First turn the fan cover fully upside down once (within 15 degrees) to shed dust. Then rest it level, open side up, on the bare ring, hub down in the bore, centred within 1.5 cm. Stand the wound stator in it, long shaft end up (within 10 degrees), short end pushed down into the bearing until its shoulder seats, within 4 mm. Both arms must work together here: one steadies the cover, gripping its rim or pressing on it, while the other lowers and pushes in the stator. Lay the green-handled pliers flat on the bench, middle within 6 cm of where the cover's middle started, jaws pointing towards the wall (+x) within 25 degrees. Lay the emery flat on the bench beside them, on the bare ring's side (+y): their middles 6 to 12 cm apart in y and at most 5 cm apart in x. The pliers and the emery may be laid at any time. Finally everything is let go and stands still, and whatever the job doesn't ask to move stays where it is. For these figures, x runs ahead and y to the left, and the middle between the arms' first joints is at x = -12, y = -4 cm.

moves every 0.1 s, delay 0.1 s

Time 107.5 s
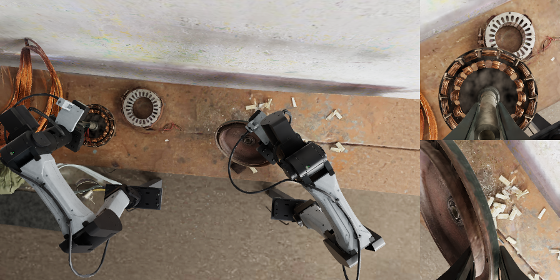C587 R541716263485595526569492572024 L412719271523590538586500449016

R448523490468538521490
R441521496471538522490
R434517503475537523490
R429513509478535525490
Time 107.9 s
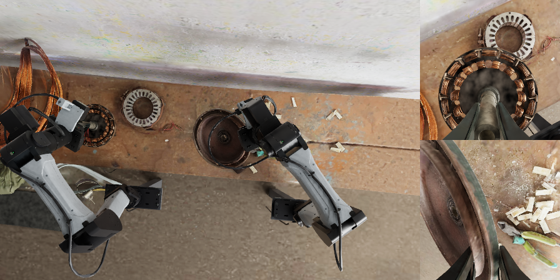C587 R527727266473596508590522538024 L412719271523590538586500449016

R424509513483532526490
R421505516487529527490
R416498520491525529490
R413494524495522530490
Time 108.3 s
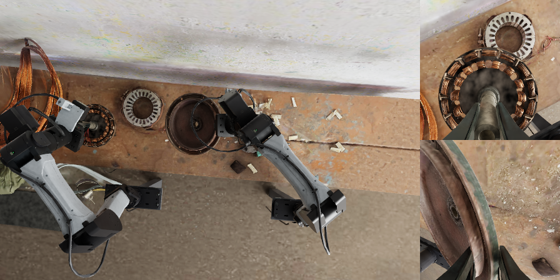C587 R506736274456590508590544503024 L412719271523590538586500449016

R419496521496520529490
R426497518498518528490
R438502509497513522490
R447510502497509516490
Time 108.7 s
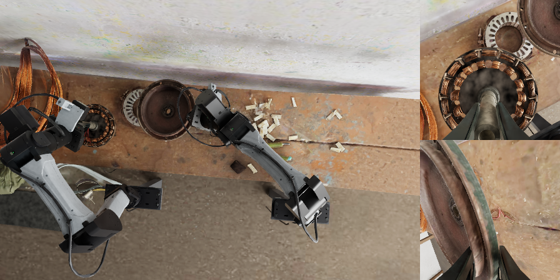C587 R485742280440578516576562482024 L412719271523590538586500449016

R450512504498504510490
R451510509500501507490
R456503513503499506490
R461491516506498507490
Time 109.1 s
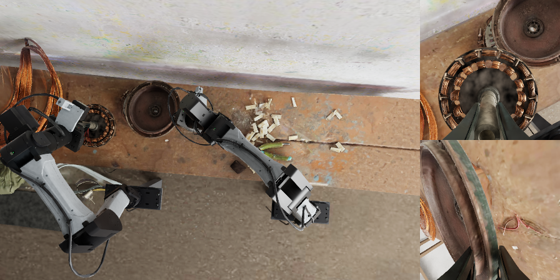C587 R471753281436576515571565473023 L412719271523590538586500449016

R473491511506499505490
R481494506505499503490
R486493502504498502490
R489492500503498501490
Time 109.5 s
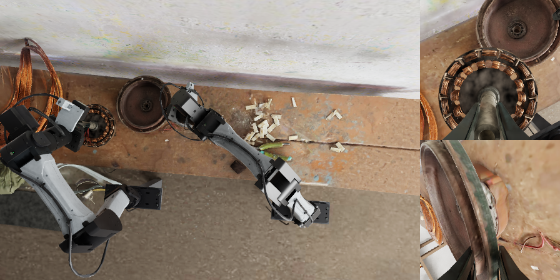C587 R465756285434573516569568474023 L412719271523590538586500449016

R490487500504498502490
R492487498504498501490
R493487498504498501490
R493487498503498501490
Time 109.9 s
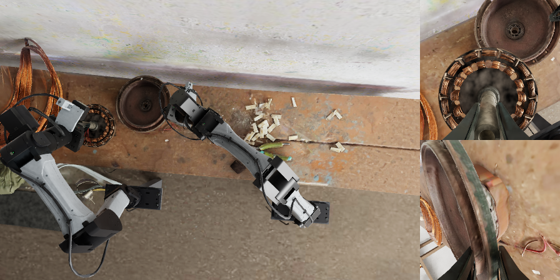C587 R464756286433573516568568474023 L412719271523590538586500449016

R493487498503498501490
R494488498503498501490
R497493498
R500497499
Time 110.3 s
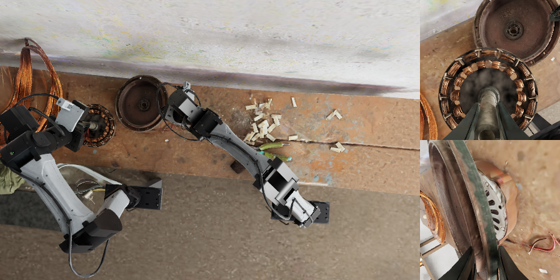C587 R462754285432571517567570476022 L412719271523590538586500449016

R502499499
R502499499
R502499499
R502500499
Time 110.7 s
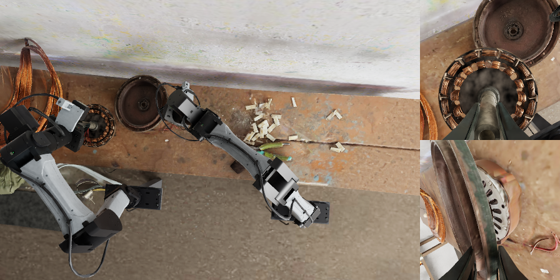C587 R461753285432571517568570477022 L412719271523590538586500449016

R502499499
R502500499
R502499499
R502499499
R502500499
R502500499
R495493502503501504490 L499500504499496500490
R489487506506501508490 L499499508499492500490
R488490503507501509490 L506500515499490501490
R489494501507501511490 L512500521498489502490
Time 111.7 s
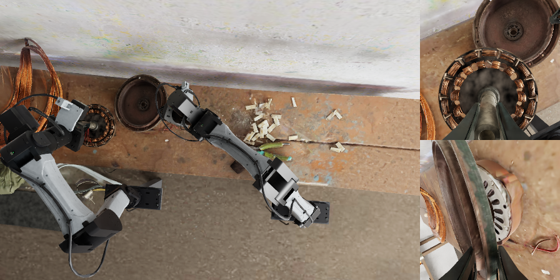C587 R460753285431570518567571479021 L412719271523590538588498452016

R494504497505501508490 L521501527497488503490
R498511495503501506490 L525501529496486503490
R499514495501501504490 L525503529494483505490
R500516495 L522504530492480506490
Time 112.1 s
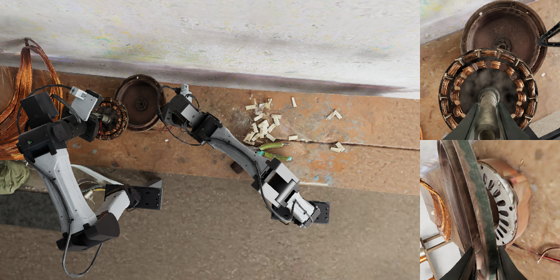C587 R459755285426564521562577483021 L423719278523591535589495455016

R501517496 L518504533491477509490
R502519495498501499490 L515500536492475511490
R503519495497501498490 L512497541496475512490
R504519495497501497490 L511496543499476512490
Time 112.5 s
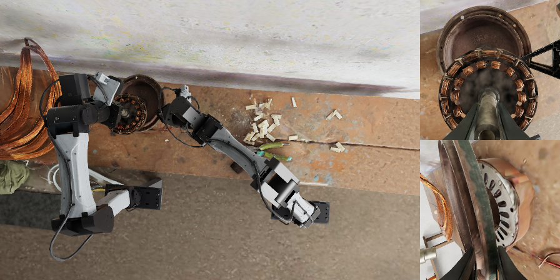C587 R458755285425562522560578484021 L436723285519595524594490466016

R504519495497501497490 L506505539500480512490
R504519495497501497490 L502514535501484512490
R503519495497501497490 L493521522501488512490
R504519495497501497490 L487524511501490512490
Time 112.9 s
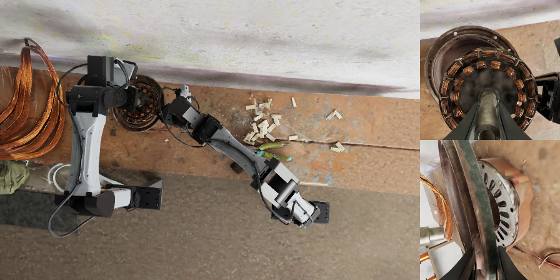C587 R458755285425562522560579485021 L445727295515597521597489477016

R504519495497501497490 L482522504501492513490
R504518496496501497490 L481521499500494513490
R505517496496501497490 L482511499501495513490
R505516496496501496490 L484506499502495511490
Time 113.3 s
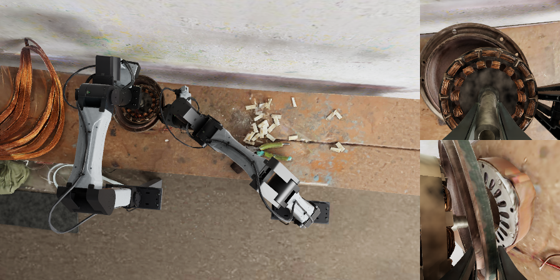C587 R458756284424561523559579485021 L444735296512597519598491481016

R505515496497501496490 L486502499501496510490
R505514496497500496490 L487499498501496510490
R505514496497500496490 L488498497501497509490
R504514496497500496490 L488498497501497509490
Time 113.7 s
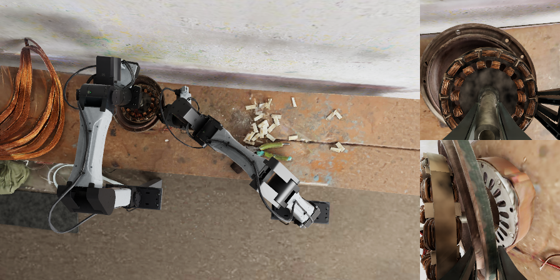C587 R458756284424560523558580484021 L443736296511597520598492482016

R504514496497500496490 L488498497501497509490
R504513496497500496490 L488498497501497509490
R504513496497500496490 L488498497501497509490
R504513496497500496490 L489497498501498508490
R504512497497500497490 L491496499502498506490
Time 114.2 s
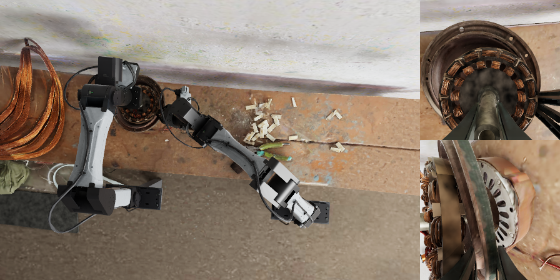C587 R458756284424560523558580484021 L442737296508598519599495484016

R503511497497500497490 L492496500502499505490
R503511497497500497490 L493496501502499504490
R503511497497500497490 L495497502
R503511497498500497490 L497498502
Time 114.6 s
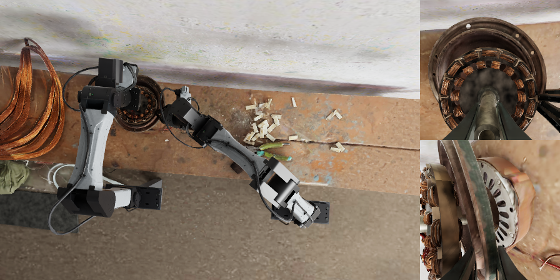C587 R458756284424560523558580484021 L441736295504598520599500485016

R503511497498500497490 L498499502
R503511497498500497490 L499499502
R503510497498500497490 L500499502
R503510498498500497490 L500499502
R503510498498500497490 L500499502
R503510498498500497490 L500499502
R503510498498500497490 L501499502
R503509498498500497490 L501499502
R503509498498500497490 L500499502
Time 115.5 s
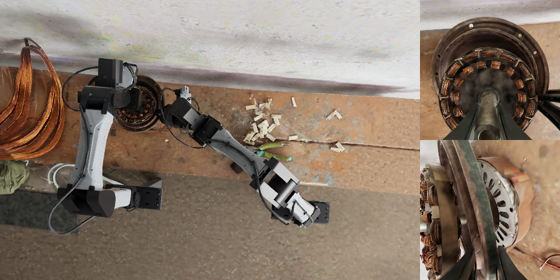C587 R458756284424560523558580484021 L440736295502598520599501485016

R503509498498500497490 L500499502
R503509498498500497490 L500499502
R503510498498500498490 L499502503
R503510497498500498490 L498505503
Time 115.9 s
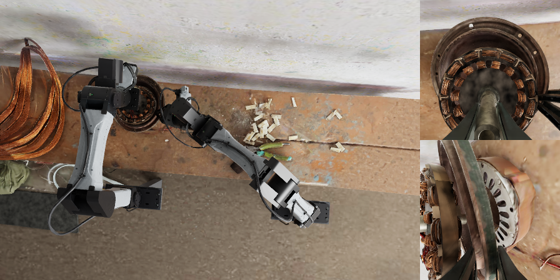C587 R458756284424561522559579484021 L440736295502598520599501485016

R503510498498500498490 L499508504
R503510498498500498490 L499511505
R503510498498500498490 L499513503
R503510498498500498490 L499516502
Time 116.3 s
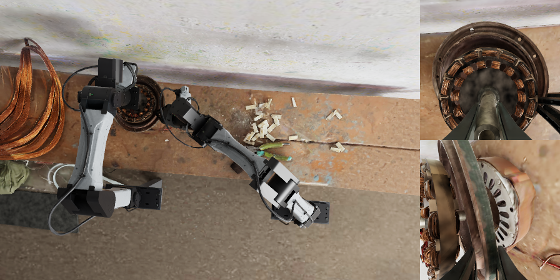C587 R458756284424561522559579484021 L440736296503598522599501485016

R503510497498500498490 L499517500
R503509498498500498490 L499517499
R503510498498500498490 L499516500
R503510498498500498490 L499515500
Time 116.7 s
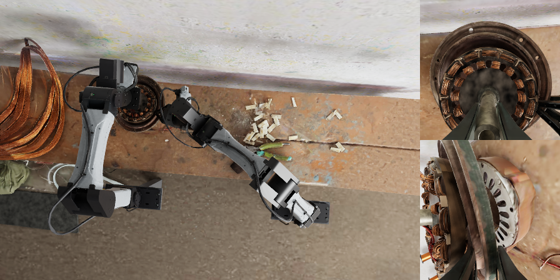C587 R458756284424561522559579484021 L440738296503598522599501485016

R503510498498500498490 L499513501
R503510498498500498490 L499513501
R503510498498500498490 L499513501
R503509498 L499514501
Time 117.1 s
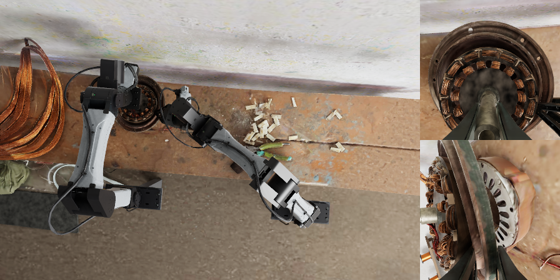C587 R458756284424561522559579484021 L440740297503598522599501485016

R503510498498500498490 L499513501
R503510498498500498490 L499513502
R503510497498500498490 L500513503
R503510498498500498490 L500513504
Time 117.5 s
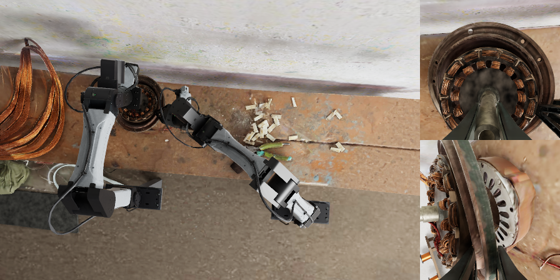C587 R458756284424561522559579484021 L440740297503597522599501485016

R503510498498500498490 L500514505
R503510498498500498490 L500514505
R503510498498500498490 L500515506
R503510498498500498490 L500515507497501500490
R503510498498500498490 L500516508497501500490
R503509498 L501516509
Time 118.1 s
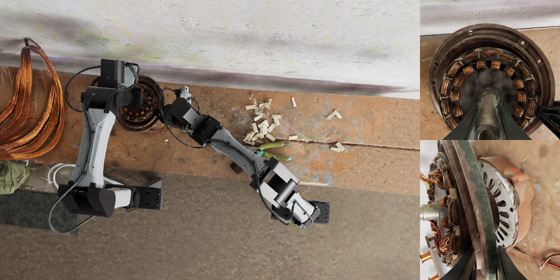C587 R458756284424561522559579484021 L441740297503597523599501485016

R503510497498500498490 L501516508
R503510497498500498490 L501517508497500500490
R503510498498500498490 L501516505499500499490
R503510498498500498490 L500516502502500499490
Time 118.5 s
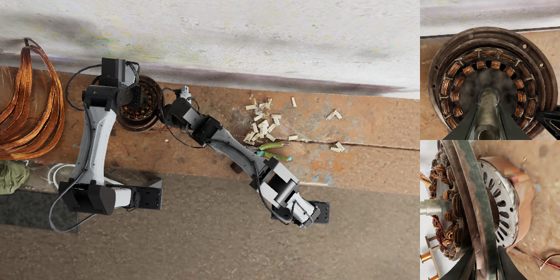C587 R458756284424561522559579484021 L440741299502597523599501485016

R503510498498500498490 L500516499504500498490
R503509498 L500516497507500498490
R503509498 L500515497508500498490
R503509498 L499515497508501498490
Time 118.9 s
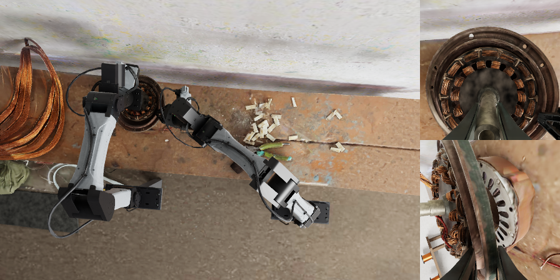C587 R458756284424561522558579483021 L440742297503596528599501485016

R503509498 L499515496508501498490
R503509498 L499515494507501498490
R503509498 L499514497505501498490
R503508498 L499514500
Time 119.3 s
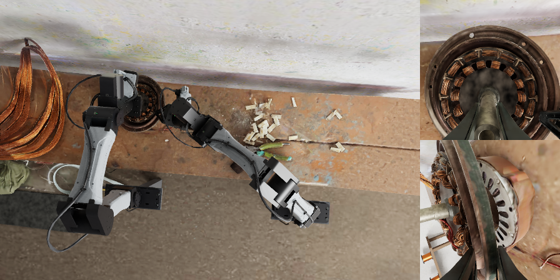C587 R458756284424561522558579483021 L440743295504593538599501485016

R503508498 L500514501
R503508498 L500514501
R503508498 L500514501
R503508498 L500514502
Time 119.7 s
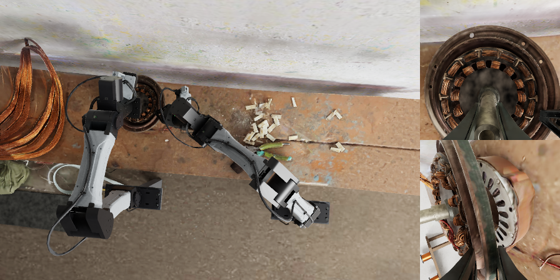C587 R458757284424561522559579483021 L440743294505592539599501485016

R503508498 L501513502
R503508498 L501513502
R503508498 L501512502
R503506498 L501511502
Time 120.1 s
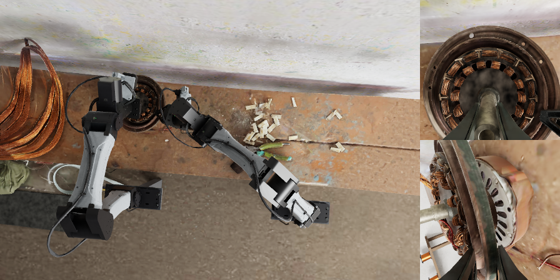C587 R458757284424561522559579483021 L440743294506591540599500485016

R502504499 L501511502
R502503499 L501510502
R502503499 L501510501
R502501500 L500509501
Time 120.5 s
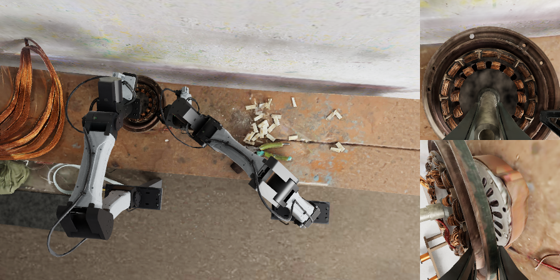C587 R458759284425562521560578483022 L440744295506591540599501484016

R501498500 L500508500
R500496501 L500507500
R500495501 L500507499
R500495501 L500507499
R500495501 L500507499
R500495501 L500507498
R500495501 L500507498497500501490
R500495501 L500507498497500500490
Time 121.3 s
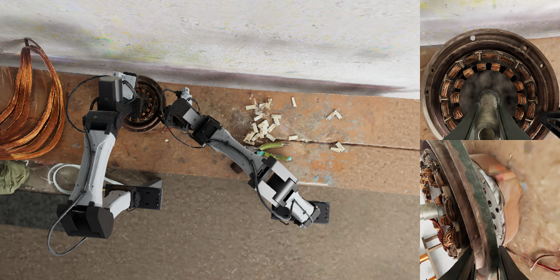C587 R459760284425563521561578482022 L440744295506591541599501484016

R500495501 L500507498497500500490
R500495501 L500507498497500501490
R500498501 L500507498497500501490
R500500500 L500507497497500501490
R501502500 L501507496497500500490
R502504499 L501507496497499501490
R502504498 L502506495497500501490
R503504497 L503504493497499501490
R504503496 L502504493497499501490
